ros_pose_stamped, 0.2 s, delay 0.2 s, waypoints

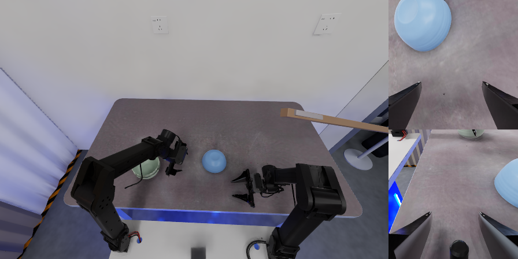R 235 -165 29, 2 90 -43, 100 -3 -1, 62. L 341 85 76, 18 -50 -85, -89 29 -36, 82. Camera -63 8 800, 65 3 -76, 5 -100 0
right_pose: {position: {x: 0.2350, y: -0.1647, z: 0.0289}, orientation: {x: -0.607, y: -0.587, z: -0.382, w: 0.375}}
right_gripper: {position: 0.0621}
left_pose: {position: {x: 0.3406, y: 0.0851, z: 0.0759}, orientation: {x: 0.534, y: -0.800, z: 0.268, w: 0.064}}
left_gripper: {position: 0.0820}

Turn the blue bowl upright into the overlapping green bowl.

right_pose: {position: {x: 0.2789, y: -0.1693, z: 0.0313}, orientation: {x: -0.607, y: -0.588, z: -0.381, w: 0.376}}
right_gripper: {position: 0.0607}
left_pose: {position: {x: 0.3478, y: 0.0364, z: 0.0508}, orientation: {x: 0.656, y: -0.630, z: 0.381, w: 0.168}}
left_gripper: {position: 0.0875}
